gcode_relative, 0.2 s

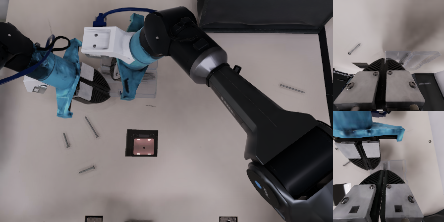R 393 88 67, 13 48 -86, 99 -9 10, 2. L 349 122 27, -3 -52 -85, 100 -4 -1, 2. Camera 119 -29 692, 27 1 -96, 0 -100 -1

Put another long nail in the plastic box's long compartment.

T1 G91 G1 X0.1 Y0.6 Z-15.4 A0.0 B0.0 C0.0 S0.0
T2 G91 G1 X0.0 Y0.0 Z0.0 A0.0 B0.0 C0.0 S0.0
